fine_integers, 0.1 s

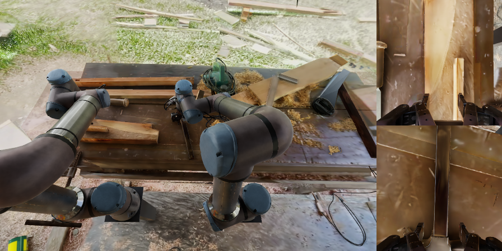R 444 6 50, 3 1 -100, -22 98 0, 63. L 406 500 132, 0 2 -100, -100 5 1, 53. Camera -109 -12 970, 50 -1 -87, 0 -100 1
44431,564,4976,-3399,30944,74,6308,40642,49959,13226,-21565,22655,313,5276

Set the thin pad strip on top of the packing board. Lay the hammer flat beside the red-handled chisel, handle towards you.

43939,483,2070,-3438,31233,29,6332,50111,48615,12148,-20632,22596,1139,5259
